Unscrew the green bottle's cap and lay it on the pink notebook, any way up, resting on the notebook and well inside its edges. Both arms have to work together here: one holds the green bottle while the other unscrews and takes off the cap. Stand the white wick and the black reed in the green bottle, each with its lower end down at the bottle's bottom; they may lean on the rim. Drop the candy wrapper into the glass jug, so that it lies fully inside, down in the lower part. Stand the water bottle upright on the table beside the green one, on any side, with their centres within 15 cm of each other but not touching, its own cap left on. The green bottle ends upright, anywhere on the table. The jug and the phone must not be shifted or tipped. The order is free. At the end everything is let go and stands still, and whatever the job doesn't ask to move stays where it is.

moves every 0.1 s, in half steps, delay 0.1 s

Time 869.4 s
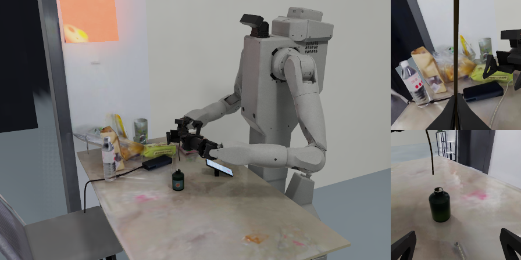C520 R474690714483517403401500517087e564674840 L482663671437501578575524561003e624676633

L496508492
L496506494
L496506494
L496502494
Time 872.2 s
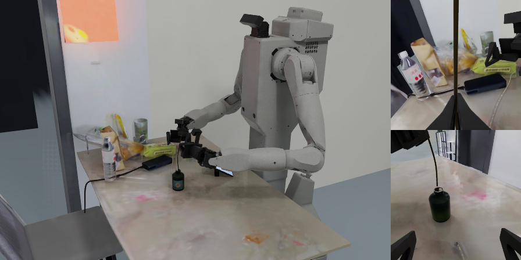C520 R474690714483517403401500517087e564674840 L481672669436501577574525562003e624677635

L501500504
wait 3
L501502503
L501506504
L501512504
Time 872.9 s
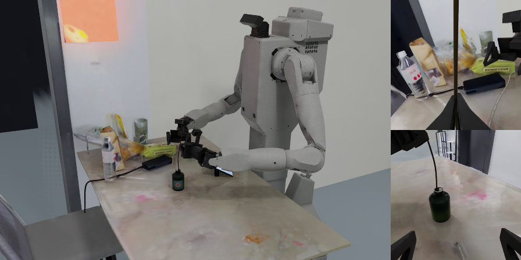C520 R474690714483517403401500517087e564674840 L481673670436501577575525562003e624677636

L501514503
L500518500
L501522498
L502530501
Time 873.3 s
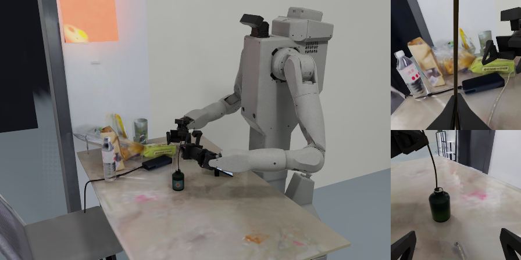C520 R474690714483517403401500517087e564674840 L481675671436500577575525561003e624678637

L502534501
L502542501
L502542501
L501544498
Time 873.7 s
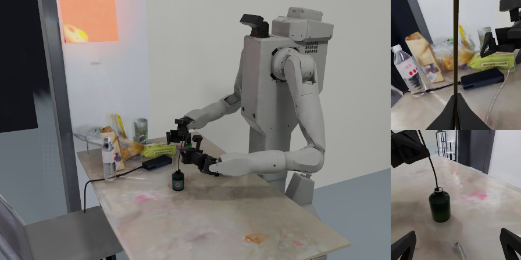C520 R474690714483517403401500517087e564674840 L482681671436500577575525562003e625678638

L501548498
L501532498
L498526499
L499526497
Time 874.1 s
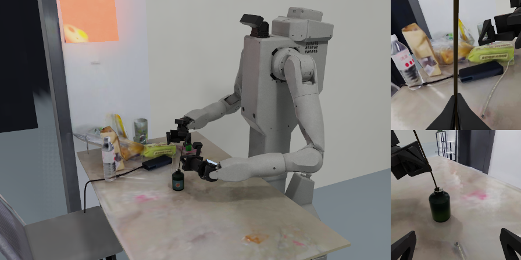C520 R474690714483517403401500517087e564674840 L482689671436501577575525562003e624679640

L497522497
L499520497
L497516497
L496516499
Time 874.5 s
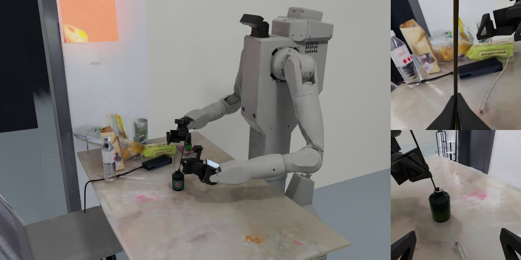C520 R474690714483517403401500517087e564674840 L482693671436501577575525562003e624680641

L496516499
L496514499
L495514496
L495512496
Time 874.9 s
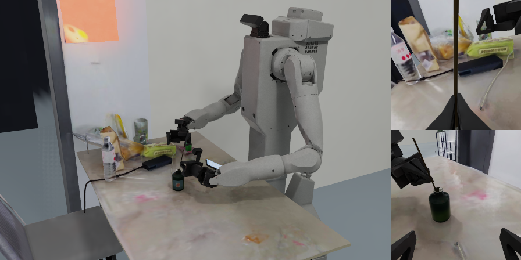C520 R474690714483517403401500517087e564674840 L482696671436501577575525562003e623680642

L497508497500500500525
L498502499500500500525
L498500499500500500517
hold
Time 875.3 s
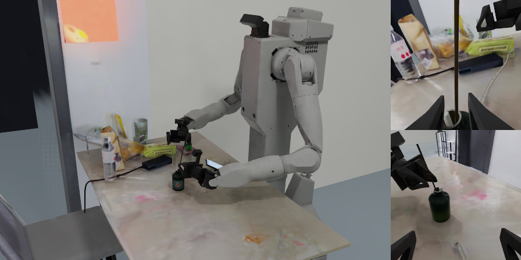C520 R474690714483517403401500517087e564674840 L481698670436501577575524562025e623680642

hold
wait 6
R487502495500508500500 L511498487
R473502492499516502500 L522498474
R447506483497532501500 L546490442
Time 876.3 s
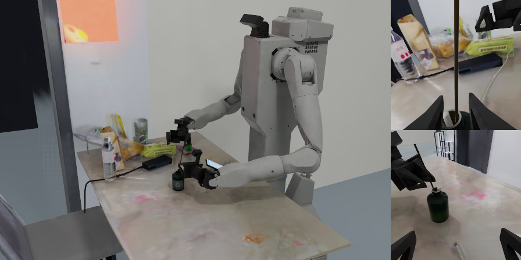C520 R473691714480517404402500520088e565675839 L482697670436500577575525562026e624680641

R428508476498544499500 L568486418
R420508469499550497500 L574478414
R421506465498548499500 L570472423
R416500463497548501500 L556470444
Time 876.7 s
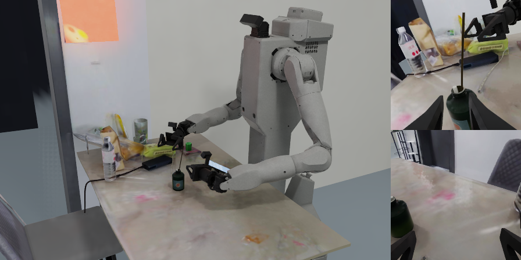C520 R458693711450518415414500551088e568681827 L493693654436500577574525562026e633675634

R415500465498550499500 L546476455
R417500464496550499496 L531484473
R422500463496546501500 L523490485
R448498473497528501500 L510496495
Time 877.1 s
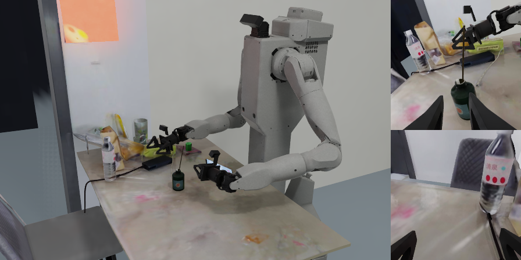C520 R440695706423518438437500578085e569687806 L501688646436501577574525562026e640671629

R446498474498530499500e491506407 L504498499
R428500480500542500500e483502388
R442508483498534499500e485500405
R448494460496530501500e475492399
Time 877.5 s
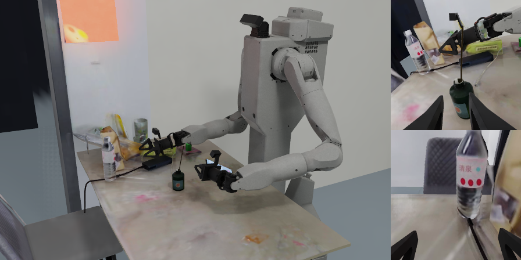C520 R429697704411518459458500591084e567688788 L501688645436501577575525562026e641670628

R433494467497540501500
R433502474500538500495
R446490468497528501495
R463490478497518501500e457482461
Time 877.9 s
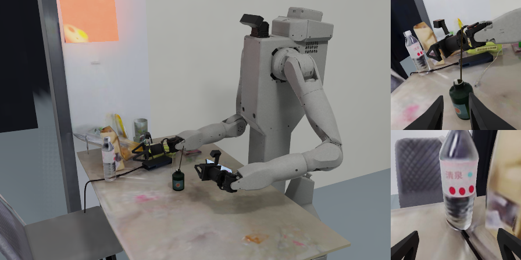C520 R418698698403518482482500598081e561686770 L501688646436501577575524562026e641670628

R474496490498512499500e462488488
R482496504502506501500
R490500509
R499502504
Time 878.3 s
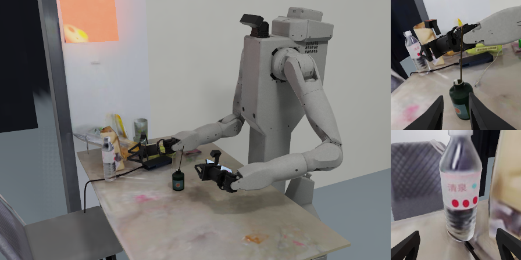C520 R413697695402517489489501599079e555683764 L501688646436501577575524562026e641670628

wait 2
R499500504
R482502502
R467504503
R444506503
R425498501e427474495
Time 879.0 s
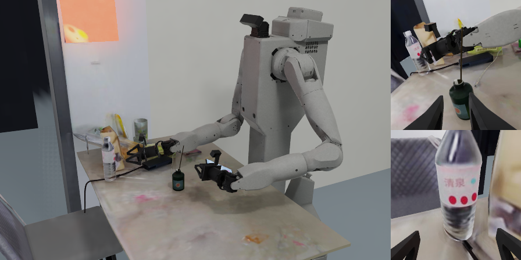C520 R410700696402518490489500599079e552682764 L502688646436501577575524562026e641670628

R441494500e438478501
R446492502
R451498499
R462510495
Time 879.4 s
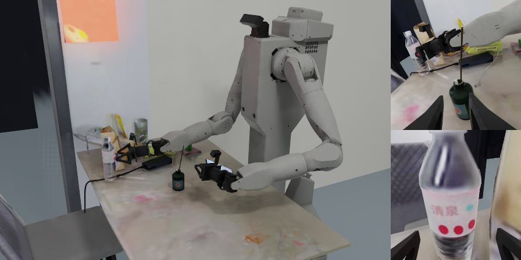C520 R398699697402517490490500599079e541678763 L502688646436501577575524562026e641670628

R467500492
R472496490
R474494490e467482499
R479496493e471486504
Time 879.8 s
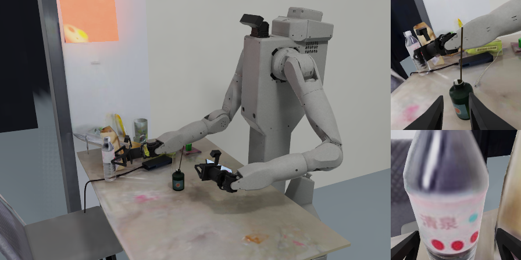C520 R392702697402518490490500599079e535675761 L502688646436501577575524562026e641670628

R481496495
R483496507
R484498503
R484498498
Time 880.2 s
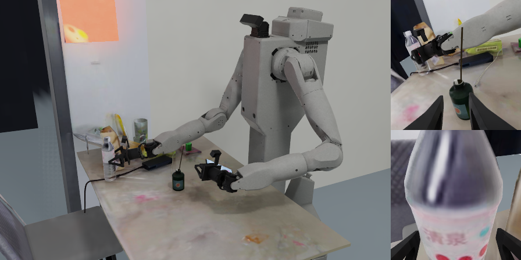C520 R389702695402518490489500599079e532672760 L502688646436501577575524562026e641670628

R484498496
R491494497497500501460
R495494496497500501460e489496507
R499498497498500499460e493498508
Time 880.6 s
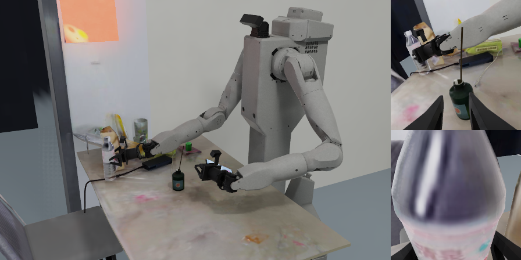C520 R387702696402517490490500600061e530671760 L502688646436501577575524562026e641670628

R499498496500498500460
R497498501500500500460
R497498501500500500460
hold
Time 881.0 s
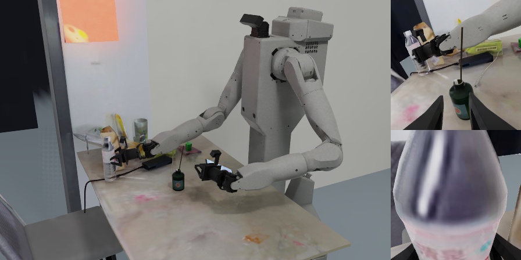C520 R387702695402517490490501599059e529671760 L502688646436501577575524562026e641670628

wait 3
R510480495
R519464494
R543450488499490504490
R561454484499478502490
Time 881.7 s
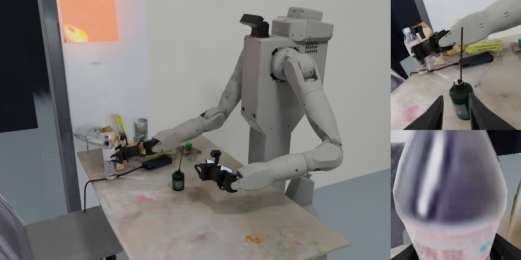C520 R389697694402518489489501599059e531673763 L502688646436501577575524562026e641670628

R581480489500464500490
R591506497500456500490
R594514504500452500490
R594514504502450501490
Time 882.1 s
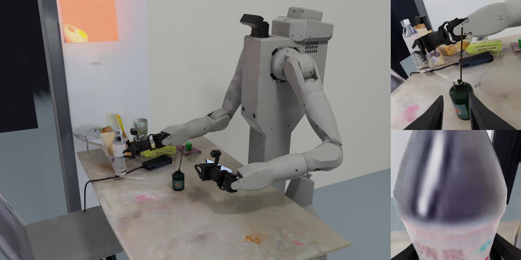C520 R405692689409517462461501592059e539679778 L502688646436501577575524562026e641670628

R594504500502450501490
R592496499501450503490
R590494498499450502490
R590498498499450502490
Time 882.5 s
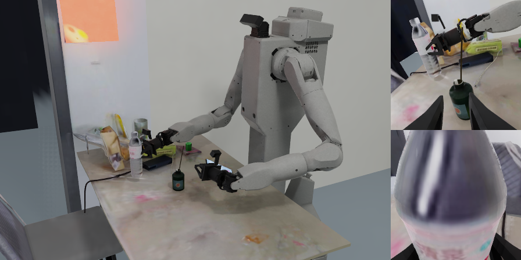C520 R425693687430517431430501571059e543681798 L502688646436500577575524562026e641670628

R591500497501450503490
R593500495502450501490
R584500496500454500490
R573500497499458502490e495490532
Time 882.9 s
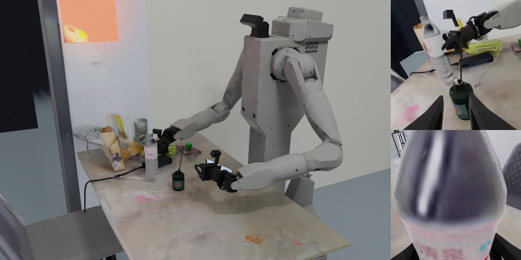C520 R445694686460518410409501541059e542678812 L502688646436500577575524562026e641670628

R555508496499468502490e496494516
R543514494497476501490
R527526497498486499490
R516536497500494500490
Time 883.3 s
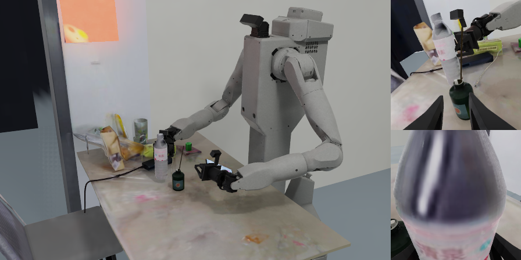C520 R456696685481517403402500519059e541677816 L502688646436500577575524562026e641670628

R504528499
R501516498
R503508497
R504506495
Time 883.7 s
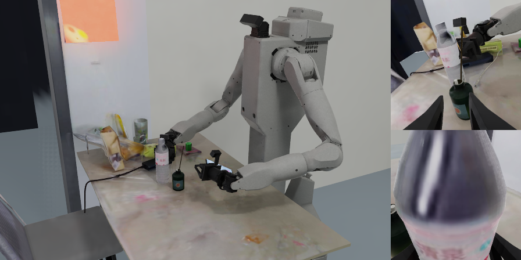C520 R456702686482518403402500519059e541677816 L502688646436500577575524562026e641670628

R503502497498498499532
R503502497498498499532
R503502497500500500527
R503500497500500500507
